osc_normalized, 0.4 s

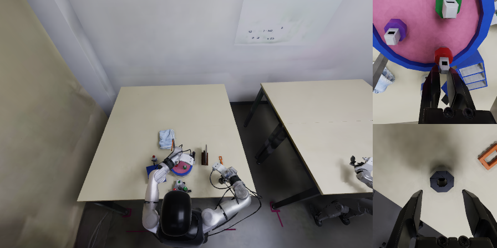R 253 -273 45, 6 10 -99, 72 -70 -2, 50. L 344 49 121, 2 19 -98, -96 29 3, 11. Camera -65 -41 1072, 62 1 -79, 0 -100 -2

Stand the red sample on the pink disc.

[0.000, 0.000, 0.000, 0.000, 0.000, 0.000, -0.24, 0.003, -0.003, 0.000, 0.000, 0.000, 0.000, 1.00]
